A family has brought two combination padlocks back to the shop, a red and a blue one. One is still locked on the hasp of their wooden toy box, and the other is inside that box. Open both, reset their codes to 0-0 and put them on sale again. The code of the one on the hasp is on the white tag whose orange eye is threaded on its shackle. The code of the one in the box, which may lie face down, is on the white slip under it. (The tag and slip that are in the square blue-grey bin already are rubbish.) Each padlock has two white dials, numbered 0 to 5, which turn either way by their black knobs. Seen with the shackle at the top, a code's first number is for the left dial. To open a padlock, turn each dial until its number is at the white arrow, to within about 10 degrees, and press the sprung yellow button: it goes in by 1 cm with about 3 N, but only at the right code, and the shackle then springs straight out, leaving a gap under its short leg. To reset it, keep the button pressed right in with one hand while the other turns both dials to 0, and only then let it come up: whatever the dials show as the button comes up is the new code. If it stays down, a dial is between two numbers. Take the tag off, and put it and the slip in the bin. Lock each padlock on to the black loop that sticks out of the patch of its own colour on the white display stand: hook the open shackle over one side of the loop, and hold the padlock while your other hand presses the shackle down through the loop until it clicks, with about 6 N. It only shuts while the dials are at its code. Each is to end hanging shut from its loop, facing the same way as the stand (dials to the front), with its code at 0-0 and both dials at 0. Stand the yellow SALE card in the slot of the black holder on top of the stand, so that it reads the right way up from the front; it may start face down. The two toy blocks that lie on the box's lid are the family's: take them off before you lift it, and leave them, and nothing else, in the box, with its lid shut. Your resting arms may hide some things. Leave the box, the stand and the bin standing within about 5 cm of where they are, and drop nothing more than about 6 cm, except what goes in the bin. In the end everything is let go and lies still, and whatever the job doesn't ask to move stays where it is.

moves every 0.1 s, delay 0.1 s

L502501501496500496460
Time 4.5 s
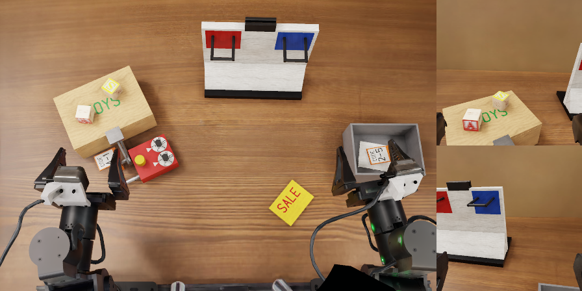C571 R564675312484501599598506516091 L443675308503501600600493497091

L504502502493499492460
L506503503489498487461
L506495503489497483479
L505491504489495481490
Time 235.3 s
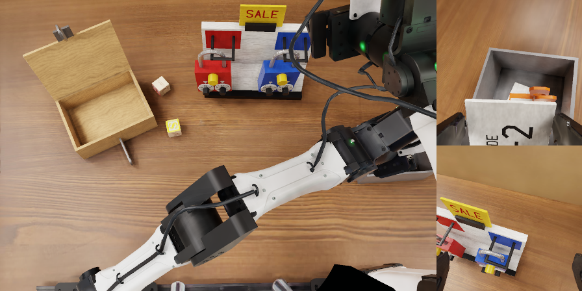C571 R545641355478561576596500528090 L590698320566566535531518407062

L501479501502500497500
L501481501501500497500
L502487501
L501495500
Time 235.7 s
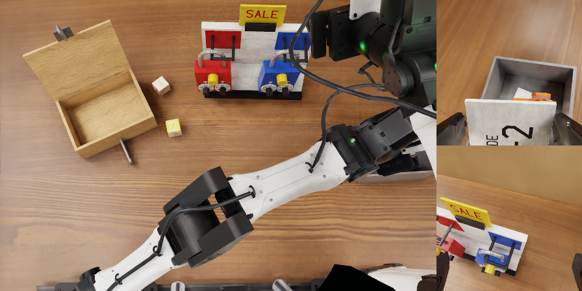C571 R545641355478561576596500528090 L591692321568563537532519407062

L499502500
L499504499
L499503499
L499503500
L499503500
L500503500
L500502500
L500502500
L500502500
L500502500
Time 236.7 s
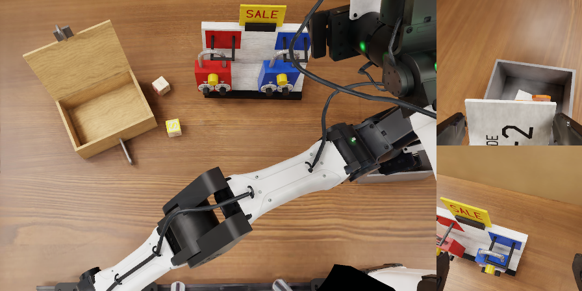C571 R545641355478561576596500528090 L591692321568564536532519407062

L504502501
L508502501
L511502501
L512510500
L511523499499500503500
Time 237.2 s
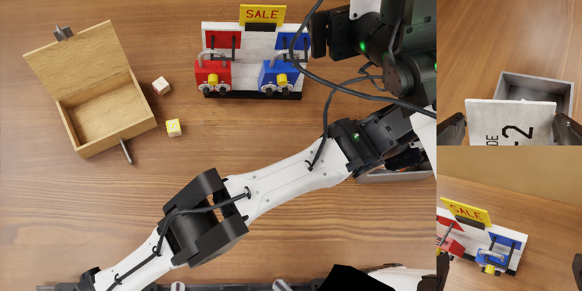C571 R545641355478561576596500528090 L593685322571560538533520408062

L511531498498500505500
L511532498498500505500
L508527498498500504500
L505525499498500503500
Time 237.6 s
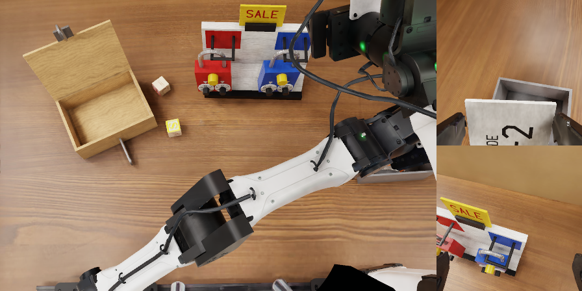C571 R545641355478561576596500528090 L595687321570561537532519407062

L504524499498499503519
L504524499498499503519
L504524499499499503510
L503526499498500504500
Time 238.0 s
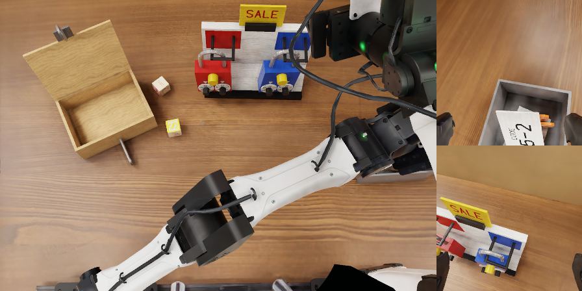C571 R545641355478561576596500528090 L596687321570561537532519407080

L502524499499500504500
L501515499
L500503500
L500497500
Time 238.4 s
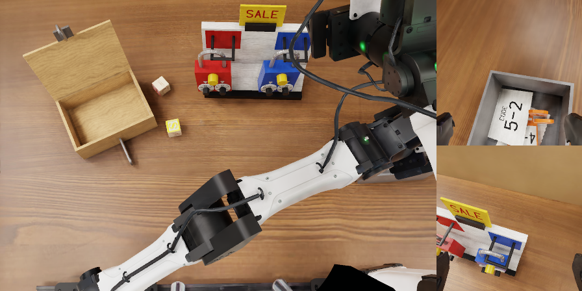C571 R545641355478561576596500528090 L596693321568564536531519407080

L500497501
L500497501
L500497501
L500497501
L500497500
L500497500
L500498500
L500498500
L500498500
L500498500
L500498500
L500498500
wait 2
L489497500501498498479
L478496500502496496479
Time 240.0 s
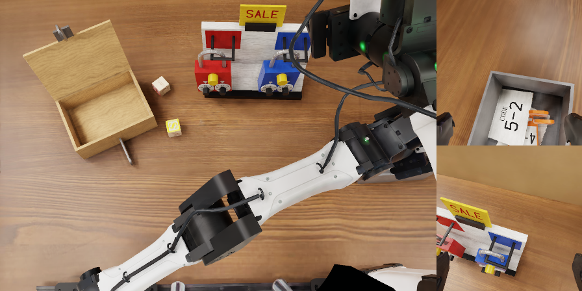C571 R545641355478561576596500528090 L596694321569562537532520407065

L462500500502493497489
L454496503504491495500
L450496505504490494500
L460499506502491497500
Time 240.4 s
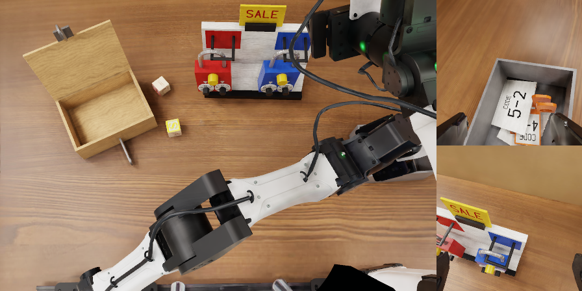C571 R545641355478561576596500528090 L587694318572555543538522410059

L458503509501490498500
L454504511502489496500
L447505511502489496500
L456502511501490498500
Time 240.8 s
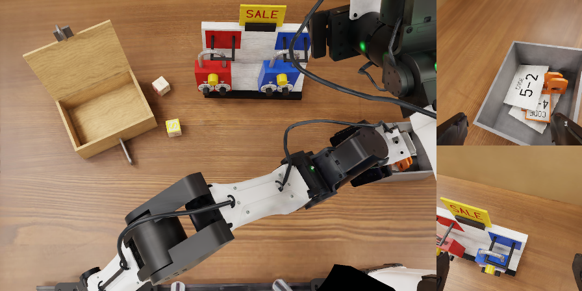C571 R545641355478561576596500528090 L575696319570549551546523414059

L456501511500490499500
L454500509499490498500
L448501509499490498500
L458500510499491499500
